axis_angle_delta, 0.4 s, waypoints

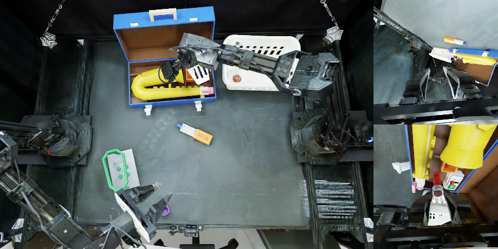R 227 -51 94, 7 -23 -97, 95 32 -1, 27. L -176 73 210, 52 -71 -46, 59 70 -41, 36. Camera -136 -5 860, 22 2 -98, -1 -100 -2

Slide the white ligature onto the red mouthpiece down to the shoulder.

right position: 0.0 -0.2 -0.9; rotation: -0.68 0.24 -0.69 0.1; gripper: 0.0
left position: 0.0 0.0 0.0; gripper: 3.7
